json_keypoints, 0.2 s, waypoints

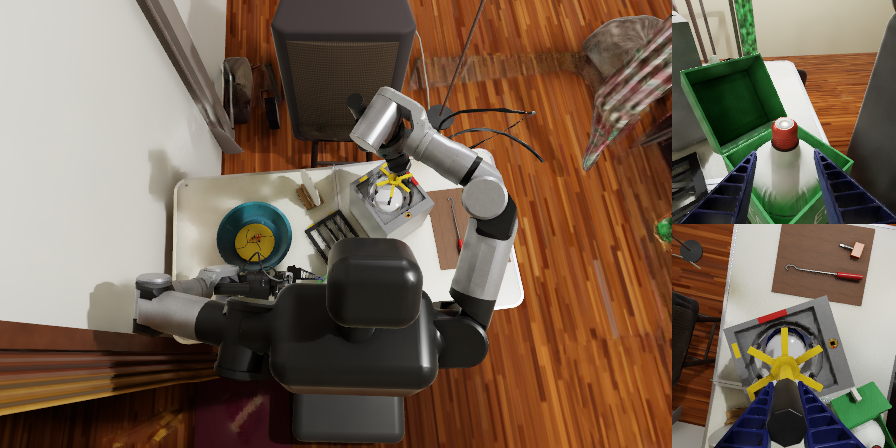R 442 -128 424, 13 -35 -93, -95 -32 -1, 22. L 151 88 167, 3 -98 -19, -100 -3 1, 50. Camera -45 28 1403, 31 1 -95, 2 -100 -1
{"right": {"points": [426.3, -86.6, 535.3, 462.1, -121.6, 424.2, 421.8, -135.1, 423.6]}, "left": {"points": [147.8, 206.0, 189.8, 116.1, 87.1, 167.4, 186.4, 89.3, 167.0]}}

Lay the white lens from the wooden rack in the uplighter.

{"right": {"points": [433.9, -126.0, 548.0, 461.6, -154.1, 434.3, 443.4, -162.2, 433.6]}, "left": {"points": [157.0, 210.8, 191.5, 128.7, 92.2, 167.5, 193.6, 94.6, 167.0]}}
